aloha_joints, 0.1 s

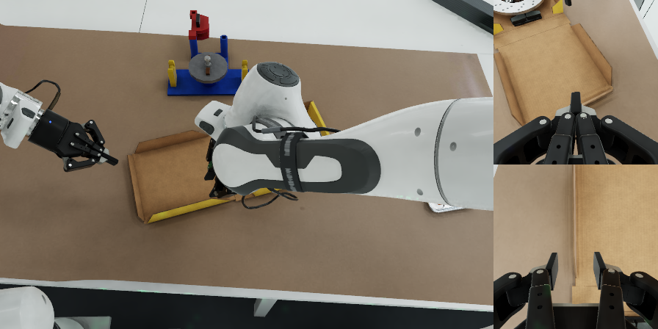R joints 14 6 35 -127 22 142 -75, 337 72 111, -13 34 -93, 95 32 -2, 42. L joints 16 -13 -9 -147 -51 104 136, 372 300 136, -11 -76 -64, -99 14 1, 0. Camera -9 7 837, 49 -1 -87, 4 -100 4
[0.287, -0.235, -0.151, -2.570, -0.883, 1.819, 2.373, 0.00, 0.249, 0.111, 0.617, -2.214, 0.384, 2.475, -1.305, 0.48]

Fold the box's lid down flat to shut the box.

[0.309, -0.217, -0.113, -2.597, -0.867, 1.774, 2.456, 0.00, 0.279, 0.163, 0.613, -2.226, 0.322, 2.555, -1.255, 0.48]
